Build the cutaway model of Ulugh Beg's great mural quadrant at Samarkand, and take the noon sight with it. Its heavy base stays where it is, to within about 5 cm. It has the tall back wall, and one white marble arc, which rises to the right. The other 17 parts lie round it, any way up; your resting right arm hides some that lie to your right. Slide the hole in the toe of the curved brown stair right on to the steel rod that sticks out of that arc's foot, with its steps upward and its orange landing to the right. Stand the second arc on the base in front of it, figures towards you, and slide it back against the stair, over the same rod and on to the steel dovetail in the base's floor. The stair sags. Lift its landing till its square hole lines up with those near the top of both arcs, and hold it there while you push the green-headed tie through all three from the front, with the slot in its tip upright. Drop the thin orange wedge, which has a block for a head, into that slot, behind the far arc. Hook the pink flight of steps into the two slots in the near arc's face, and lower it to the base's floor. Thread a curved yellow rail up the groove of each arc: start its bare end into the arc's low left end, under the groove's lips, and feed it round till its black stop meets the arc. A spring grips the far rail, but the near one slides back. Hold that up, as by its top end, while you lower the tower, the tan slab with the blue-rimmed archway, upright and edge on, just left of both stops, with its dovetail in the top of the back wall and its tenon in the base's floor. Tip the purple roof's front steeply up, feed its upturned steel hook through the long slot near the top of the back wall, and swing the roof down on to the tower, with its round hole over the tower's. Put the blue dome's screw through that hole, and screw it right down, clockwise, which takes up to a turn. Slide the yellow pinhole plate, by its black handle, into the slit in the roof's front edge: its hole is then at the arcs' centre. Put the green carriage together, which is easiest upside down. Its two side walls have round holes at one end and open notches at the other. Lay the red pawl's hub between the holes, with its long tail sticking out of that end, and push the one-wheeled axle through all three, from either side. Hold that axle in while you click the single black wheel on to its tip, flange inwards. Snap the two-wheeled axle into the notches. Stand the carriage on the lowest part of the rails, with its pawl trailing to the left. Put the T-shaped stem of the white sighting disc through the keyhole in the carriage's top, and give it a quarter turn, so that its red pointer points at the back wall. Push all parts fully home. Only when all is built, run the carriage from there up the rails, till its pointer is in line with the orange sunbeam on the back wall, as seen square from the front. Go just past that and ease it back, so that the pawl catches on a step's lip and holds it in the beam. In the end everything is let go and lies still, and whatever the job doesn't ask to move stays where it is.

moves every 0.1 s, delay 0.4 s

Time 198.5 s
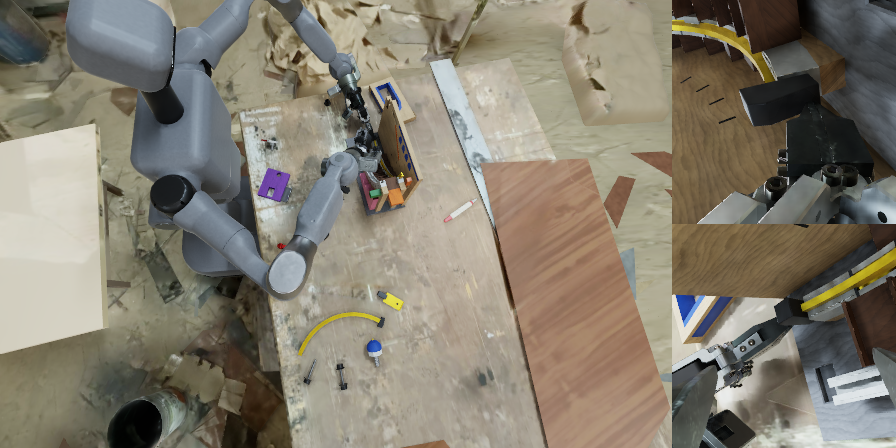C575 R530747397533563570502574432080e468685262 L537764407543535417509590542000e449669483

hold
R494496487495497494476 L497498505
R487492474491494488476 L494495510
R489492480494496492482 L495496509
R488497479495497493494 L494496510
R486501472493496491500 L492495513
R484502469493495491500 L492495516
R485503469494496493500 L495497509
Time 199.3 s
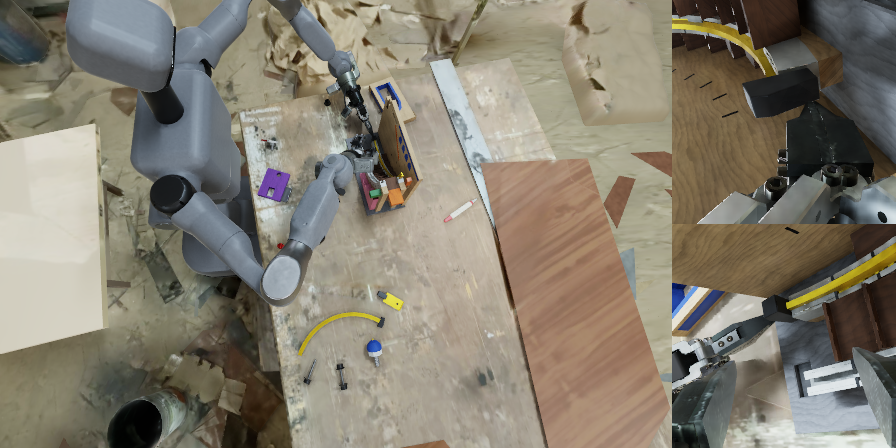C575 R527744391537565567512568427057e465683257 L536763409544534417510590542000e447668485

R486505467495497493500 L498499502
R486507466495497493500
R490506478497498497500
R492506478497499498500
R493506471497499496500
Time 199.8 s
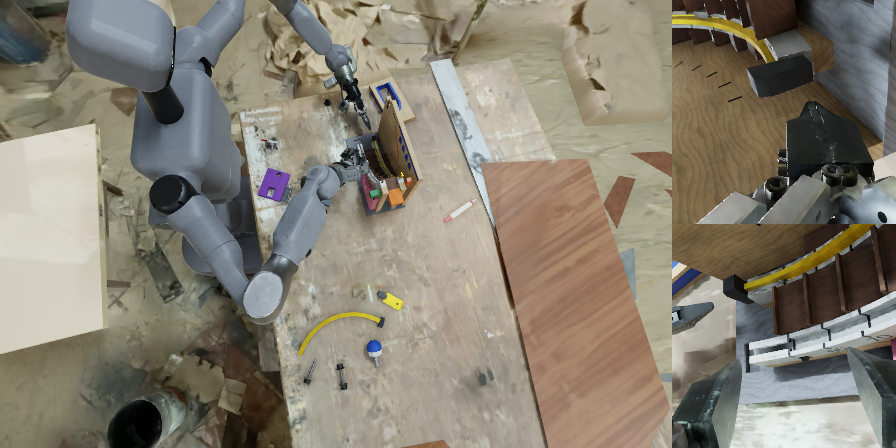C575 R521745376543566562527556422056e455681248 L534761414544534417510590542000e444667487

R491509464496499496500
R493507477498500498500
R494507477498500498500
R495508471498500497500
R494511463497501498500
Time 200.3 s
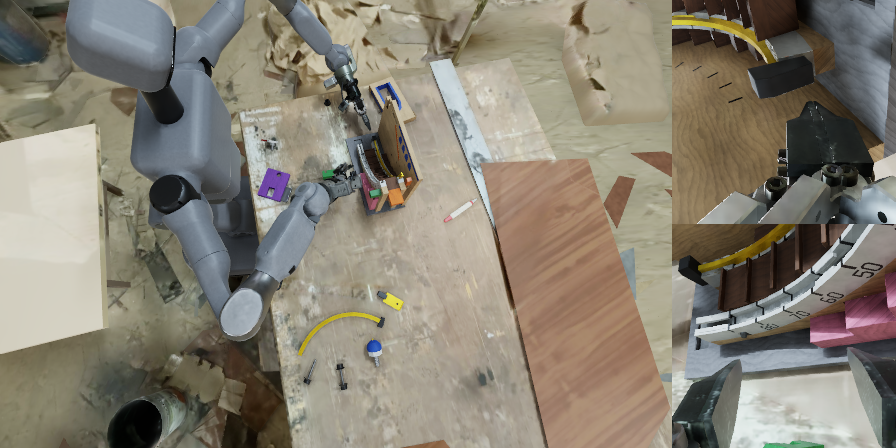C575 R517749362546567559534548419056e443681239 L533761414543534417510590542000e444667487

R495508476
R496506476498501499500
R496506470498501497500
R496508462498502498500
R496506475
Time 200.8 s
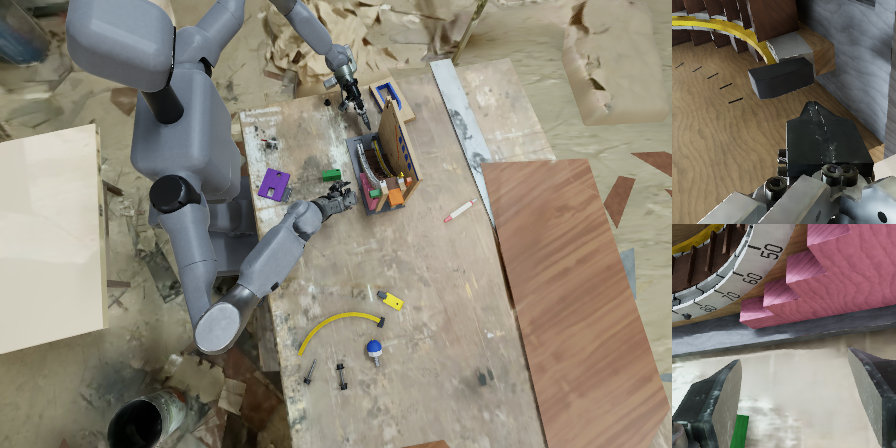C575 R515752349549567556535544417056e429681232 L533761414543535417509590542000e444667487

R498505475498502499500
R498505469497501498500
R496506462497502498500
R498504475
R497504475499502499500
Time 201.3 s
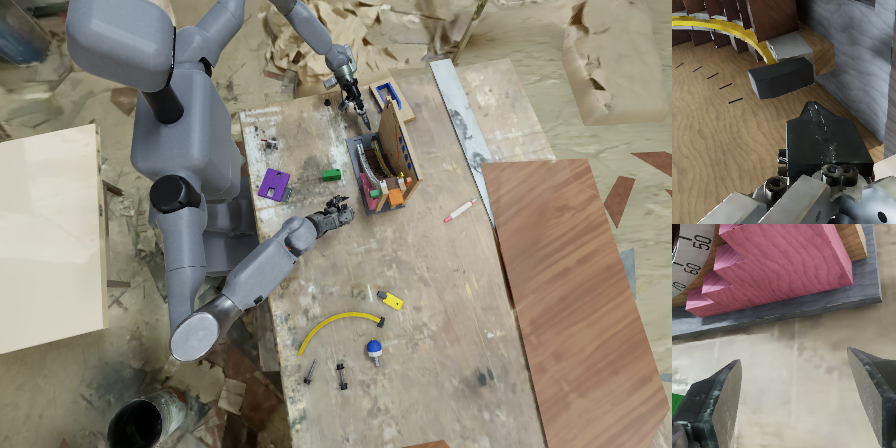C575 R514754336553567553536539415056e417682229 L533761414543535417509590542000e444667487

R497504469498502498500
R497505460497503498500
R497504474
R497503474498502500500
R496503469497502499500
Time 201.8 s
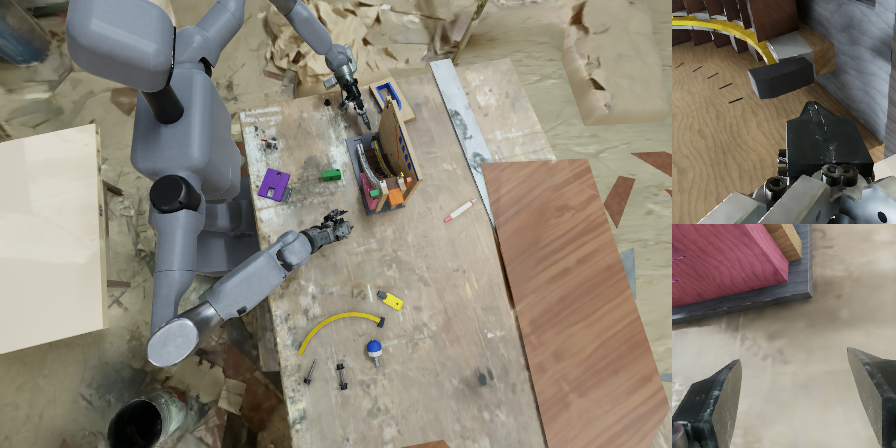C575 R512755321556566549535534413056e404682227 L533761414543534417509590542000e444667487

R497502461497503498500e467507502
R497501474498502499500e478507502
R498499475498503499500
R495499470497502498500
R494500462497503498500
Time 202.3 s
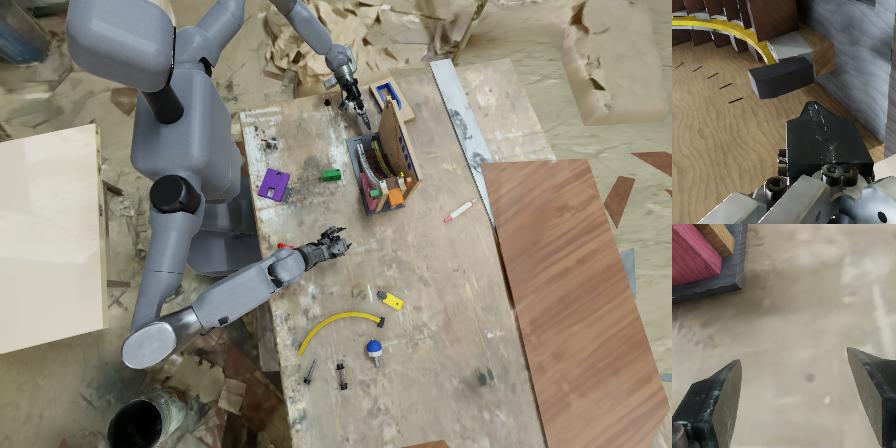C575 R510757306559568544534529410056e392682227 L533761414543534417509590542000e444667487

R496501473498502499500
R496500474498502499500
R493500469497502498500
R492501460496503498500
R495500474498502499500e487491504
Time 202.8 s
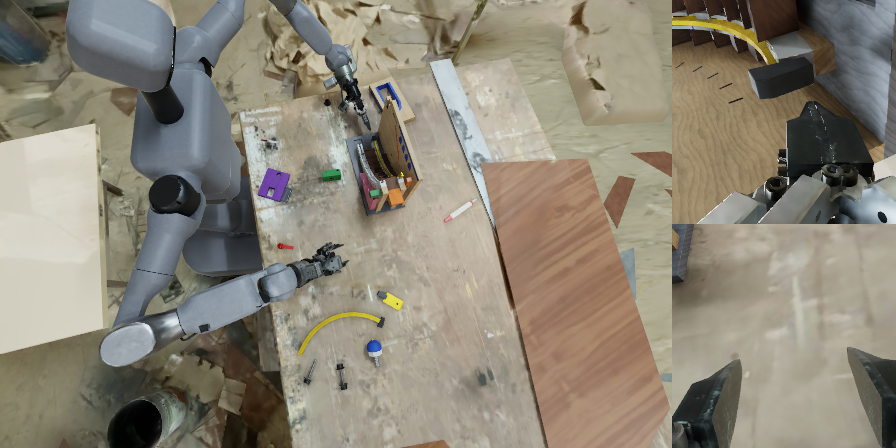C575 R508757292562568539531524408056e380684229 L533761414543534417509590542000e444667487

R494499475498502500500e488490504
R490500470496502500500
R489501461495503499500
R493500475498502499500
R492500475498502499500
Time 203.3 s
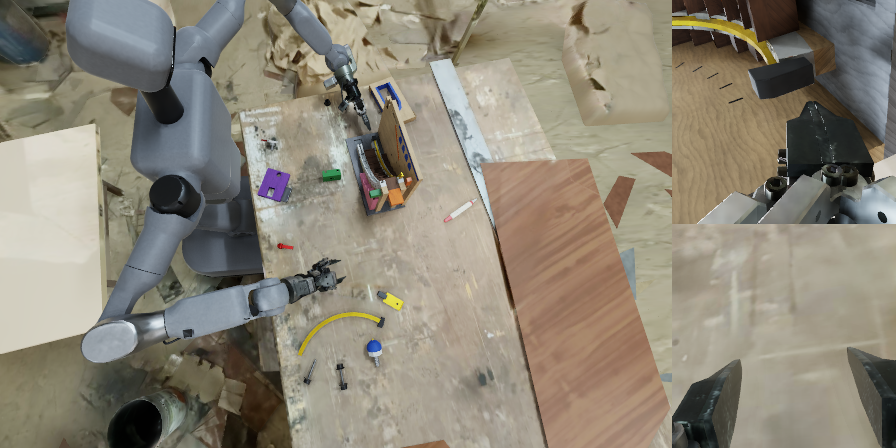C575 R505757280565568535530519407056e371683231 L533761414543534417509590542000e444667487

R489499470496502499500
R487499461495503499500
R492499475497502499500
R491500475498502500500
R488499472497502500500
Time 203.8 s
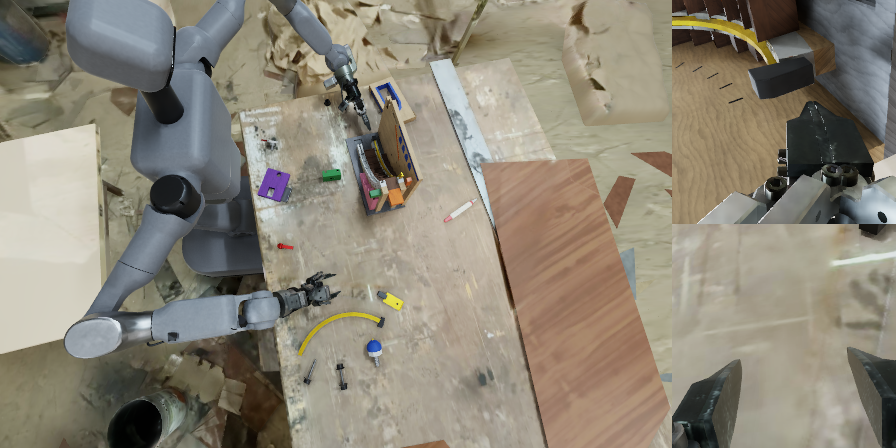C575 R500757265567569528527513405056e364681234 L533761414543534417509590542000e444667487

R486499464496503499500
R490499476497502499500
R491500480497502500500
R492500483
R492500482498501500500e491504505
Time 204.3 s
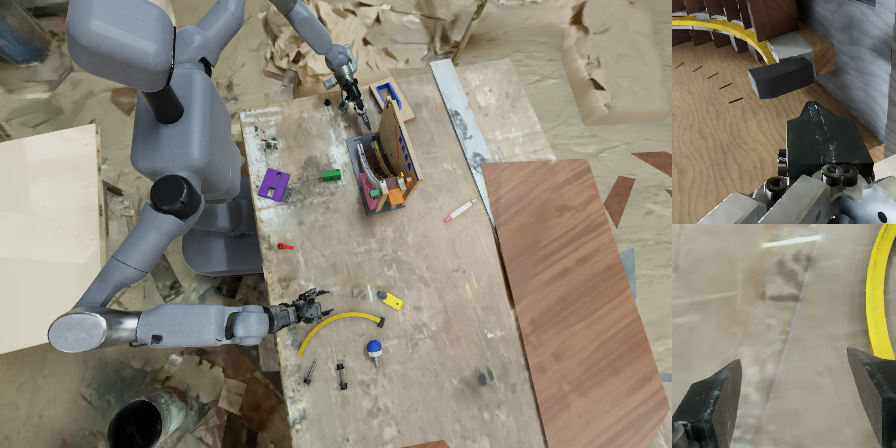C575 R495756251569569522524507403056e357679237 L533761414543534417509590542000e444667487

R493500484498502500500e492505505
R495499489
R496500491499501500500
R496500492
R496500493499500500500
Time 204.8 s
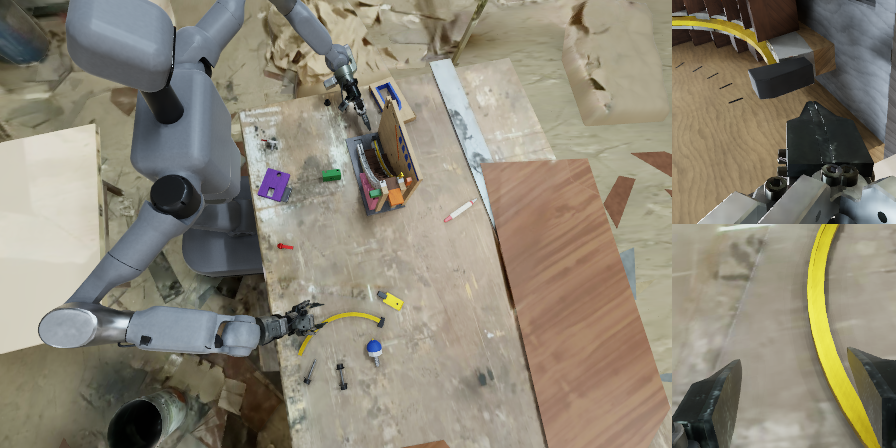C575 R491757243569570518522503402056e353679239 L533761414543534417509590542000e444667487

R496500492
R497500492499501500500
R498500494
R499500497
hold
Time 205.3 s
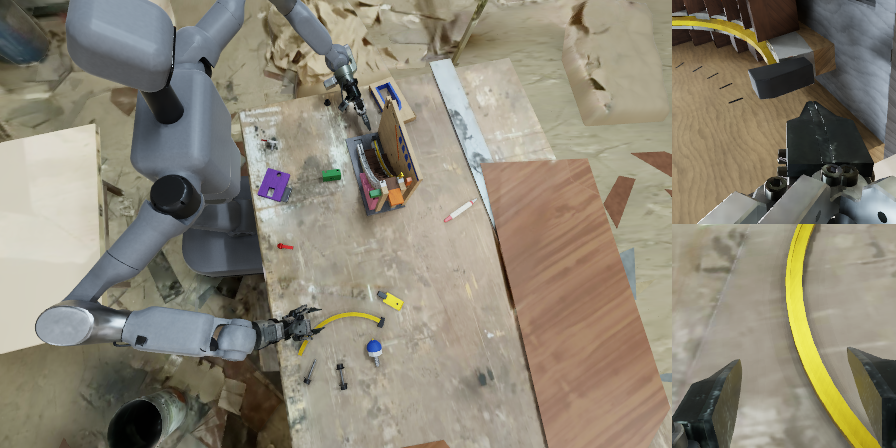C575 R489757239569570516522501402056e351679240 L533761414543534417509590542000e444667487

hold
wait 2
R510511501499495499475
R518519502499491499475
R515520504501492501482
R513516503501495501494e517511490
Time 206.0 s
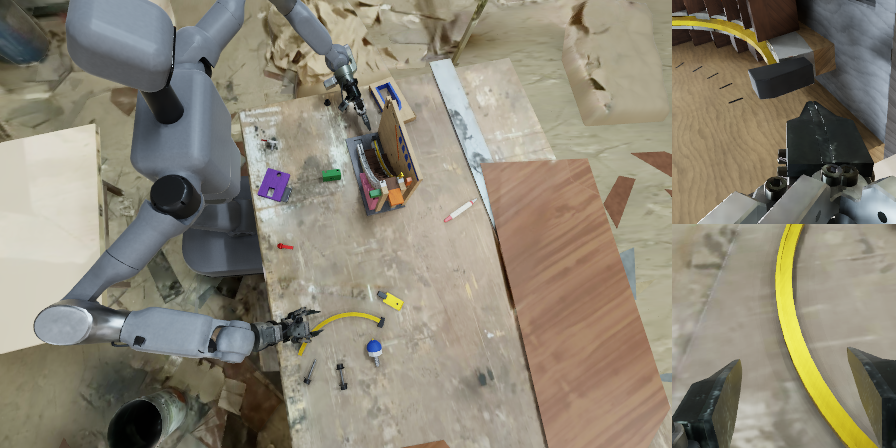C575 R488757238569570515521501402056e352679240 L533761414543534417509590542000e444667487

R512515503500497500500e514512493
R512513505501497500500
R509509504
R507507503
R507506503
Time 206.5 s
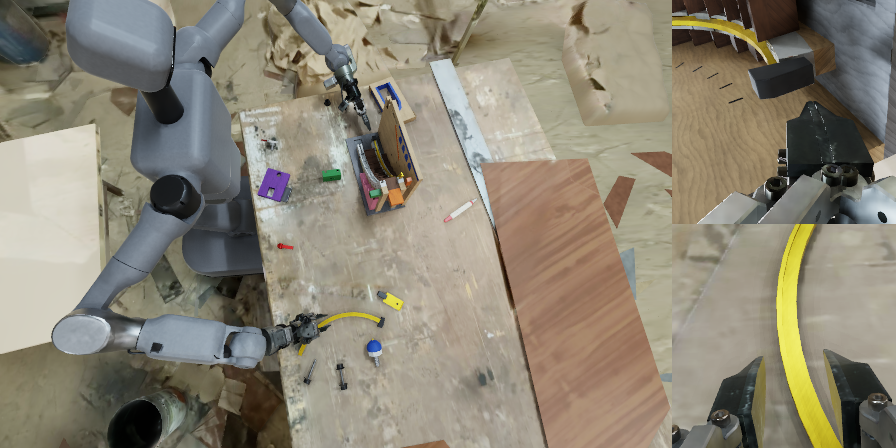C575 R495764239568570522531500405032e360681235 L533761414543534417509590542000e444667487

R507506503
R506506503
R506506503
R506506503
R504504503
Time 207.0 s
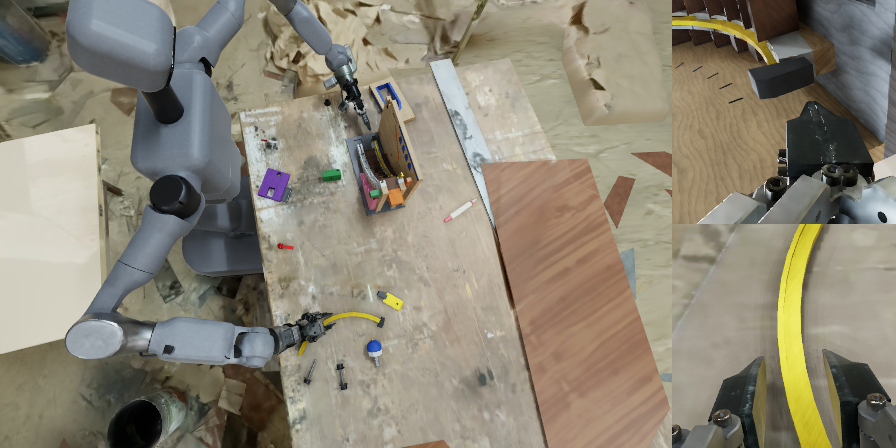C575 R499768240568570523532500405032e365682233 L533761414543534417509590542000e444667487

R502502502
hold
hold
hold
R501500501500500500469
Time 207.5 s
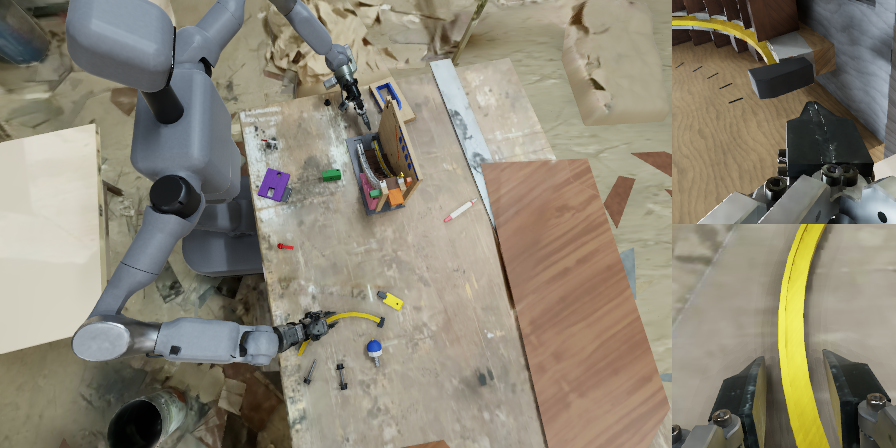C575 R500770240567570523533500405032e367683232 L533761414543534417509590542000e444667487

R500500500500500500469
R500500500500500500479
R500500501500500500488
R500500501500500500488
R500500501500500500488
hold
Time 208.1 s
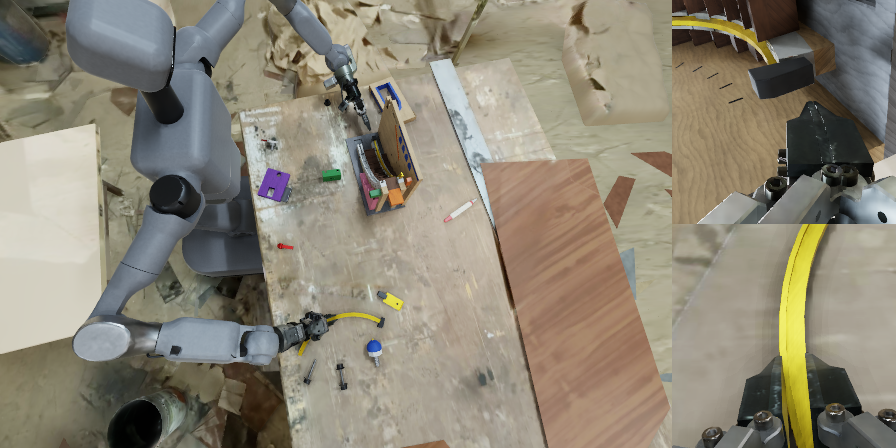C575 R501770240568570523532500405013e367683232 L533761414543534417509590542000e443665487

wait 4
R500489500 L494489492500496507540
R499479501500499500490 L488479484500492514540
R500477513499493497490 L484472472499494514540
R499484524498489496490 L483477467499496512530
R497490528498488497490 L484482469499497511517
R497492531499488497490 L485485467500497510509e494483497
R498494534499487497490 L486488466501497510500e497485495
R498496536499487497490e503505499 L486486463500498509500
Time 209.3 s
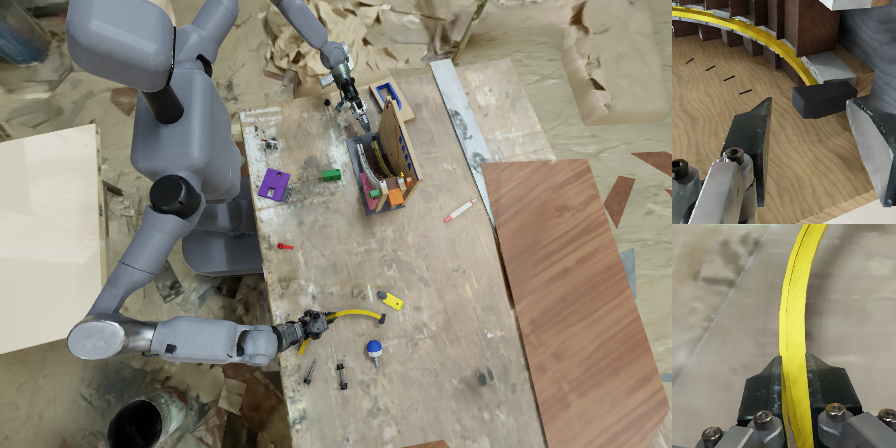C575 R500763245567569528540498408013e365683233 L530753406545543422488590542047e439656487

R499497523500492498490e502506499 L492490476500500505500
R499497524501492499490 L492494477501500506500
R498498531500489499490 L491495473503498509500
R498498540499487498490 L488491464503499509500
R498499527500491499490 L492493476501500505500e504492492
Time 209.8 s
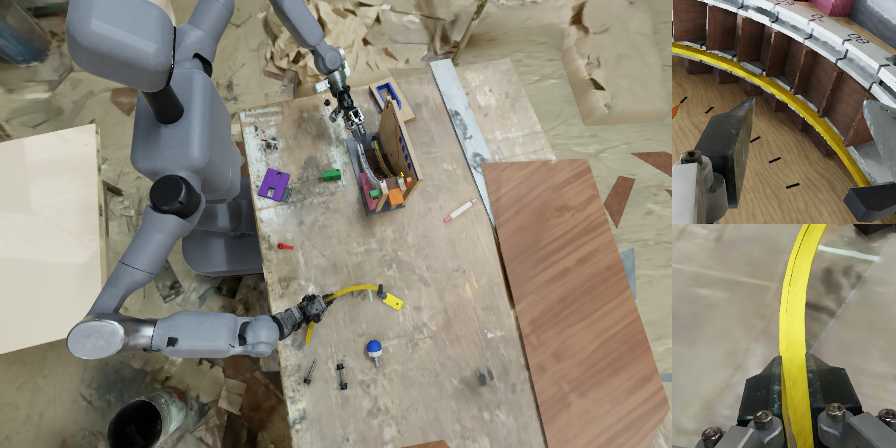C575 R499761260564566539557494418013e366682233 L524747391541550424471586541055e438647484

R496500527500491499490 L491497478502499506500e504495493
R495500531499489499490 L490499475502497510500
R492500540499487499490 L485496465502499511500
R495500528500491499490e506505498 L491497478502500506500
R493501527500491499490e505506498 L490498480502500506500
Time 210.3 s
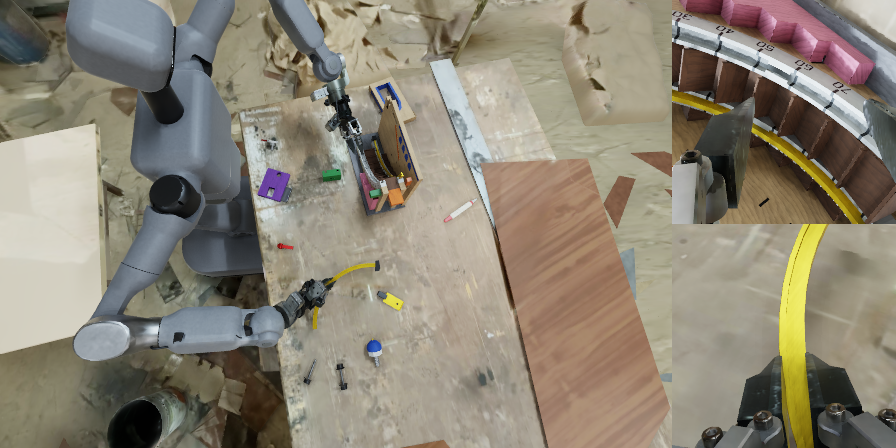C575 R498760273558565549569492428013e369683232 L520746380536559427457579543055e441641477

R492500531499489498490 L488500479503499510500
R490499539498487498490 L485498472503500511500
R492499527499491499490 L492498481502500506500e507498491
R490500527499490499490 L492499483502499506500e506501493
R486502530498489499490 L487501479502499510500
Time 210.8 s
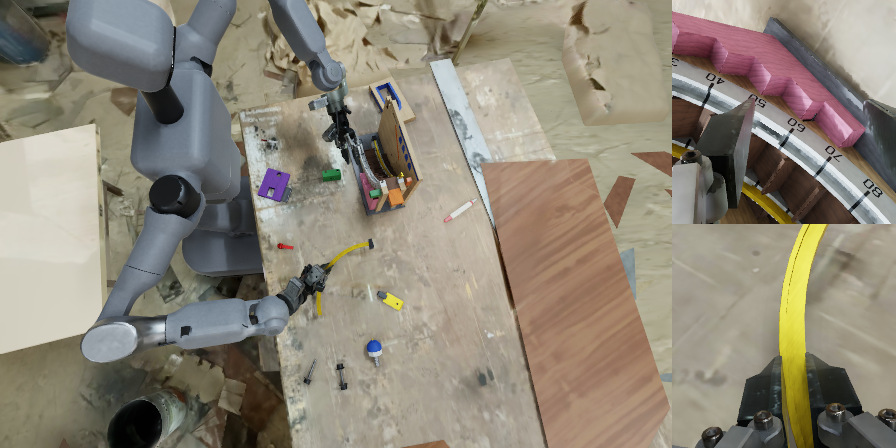C575 R494761288550565558581489442013e372684230 L513746366526567430443569545055e445637470

R483501537499487498490 L483499473502500511500
R488500525499491499490 L491499483501500507500
R487501524499491499490 L490500484502500507500
R483501529498489498490 L486501480503499510500
R479501535498486498490 L482500474503500511500
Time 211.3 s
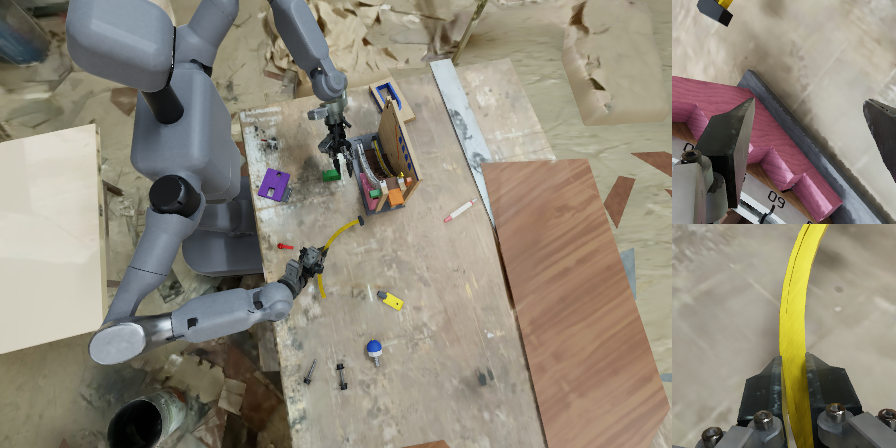C575 R488761303540565564590485459013e377683229 L506746355515573433432556546055e449635462

R485501524499491499490e505504499 L490500484501500507500e508507494
R494500510500496500490e501505500 L488501482502500507500e511510494
L484503477504500510500
L481501472503501511500
L492501485502500506500
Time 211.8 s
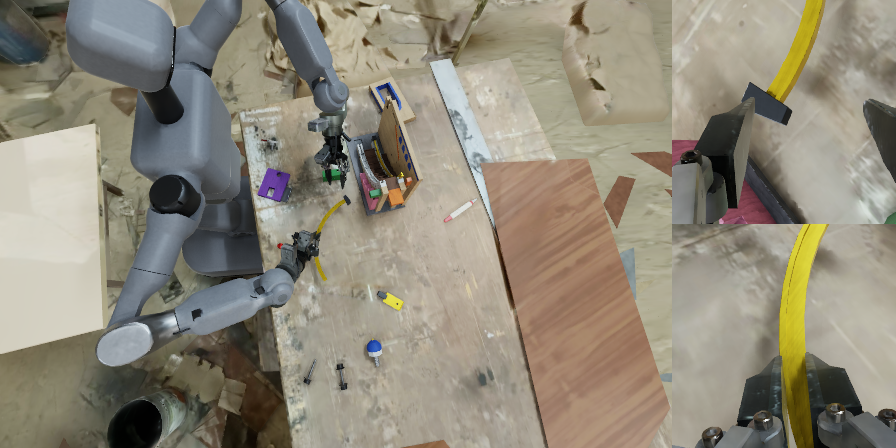C575 R481761315531566568595482475013e380683228 L499746346503577436424543548055e454634454

L495504489503500504500e510512496
L494506488504500504500e512515495
L493505485503501504500
L495504488503500503500
L498503491502500502500
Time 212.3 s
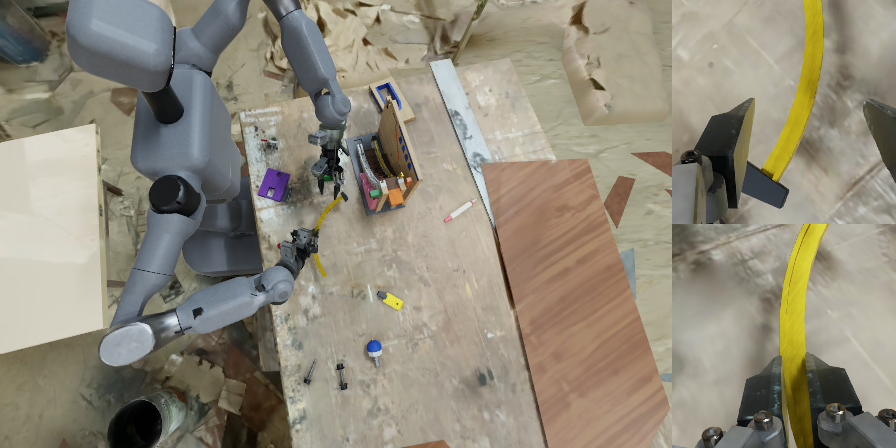C575 R481761316530566569595482475013e380684228 L493748338492581441418529550055e458637448

L497503493502500502500e508515501
L498503494502500502500e509518504
L497502492501500502500
L498502492501500502500
L498502494
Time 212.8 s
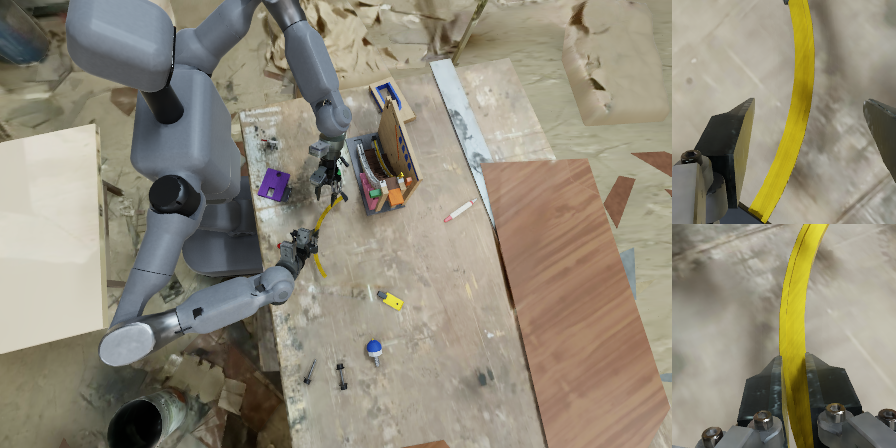C575 R481761315530566569595482476013e380684228 L490750333488583446418522552055e462640444

L500501497e504511503
Le503510505
hold
hold
hold
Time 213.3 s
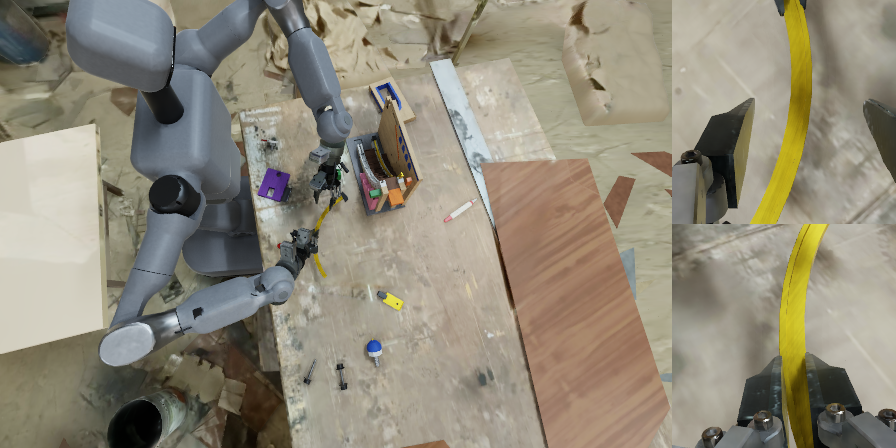C575 R481761316530566569595482476013e380684228 L489752331485584447417519553055e465645444

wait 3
L499509495501500500476
L498516490501500501476
L496518489501500501482e511522494
L499515492501500501494e510524500
L497510491
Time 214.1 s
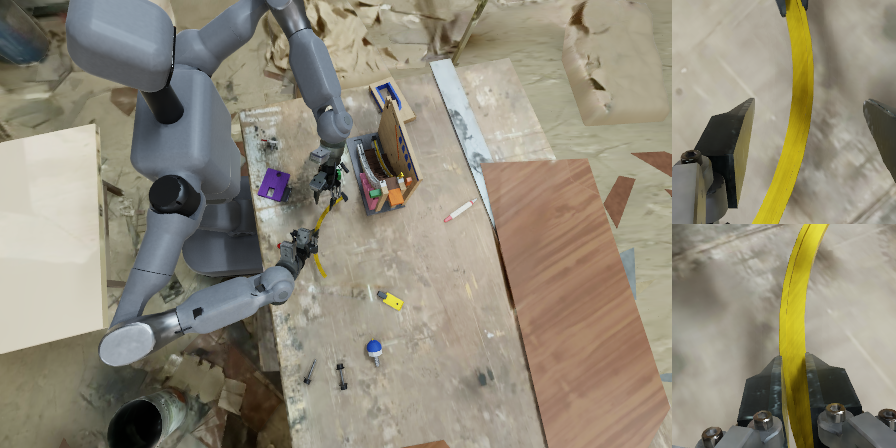C575 R481761316530566569595482476013e380684228 L489752330486584447417519552050e466648444

L498508492
L498507494
L499507496e504517504
L499507496e505520506
L497506494
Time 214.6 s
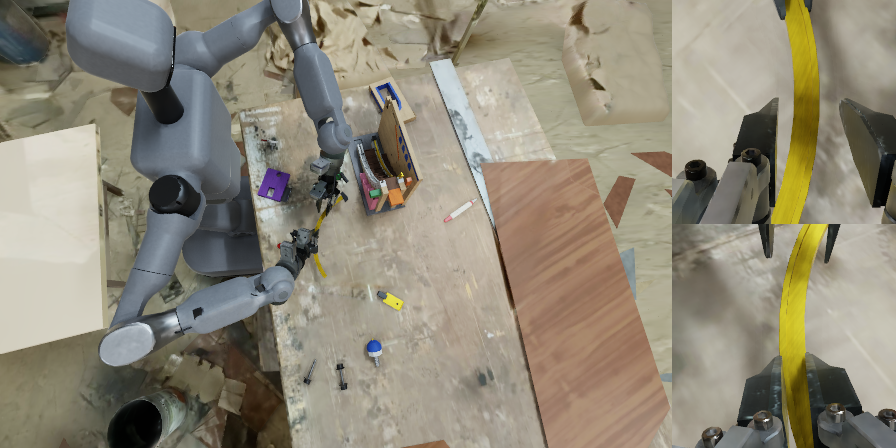C575 R481761316530566569595482476013e380684228 L488759326484584448417517553032e470656442

L498505495
L500503497
Le501506503
Le500506504
hold
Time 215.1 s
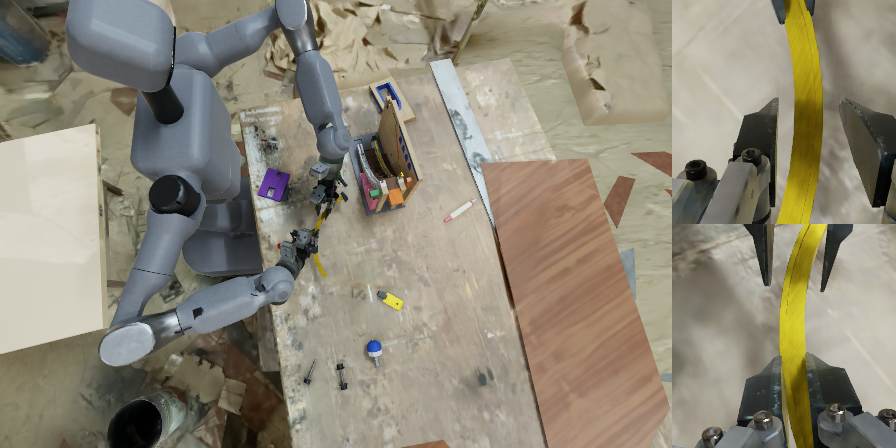C575 R481761316530566569595482476013e380684228 L487762324484584448417517553032e471661442

hold
hold
L500500500500500500469
L500500500500500500469
L500500500500500500478
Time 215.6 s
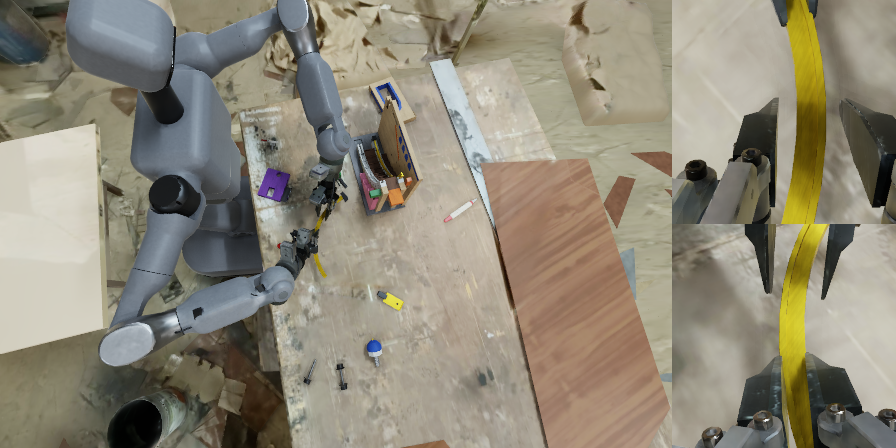C575 R481761316530566569595482476013e380684228 L487763323484584448417517553032e472663443

L500500500500500500488
L500500500500500500488
L500500500500500500488
hold
hold
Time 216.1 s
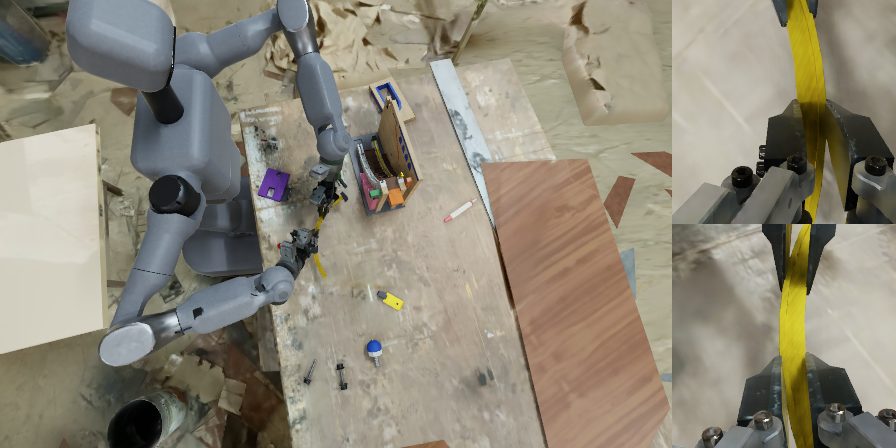C575 R481761316530566569595482476013e380684228 L487763323484584448417517553013e472663443

hold
hold
R500500500500501500514
R500500500500501500514
R500500500500500500512
R499501499500500500505
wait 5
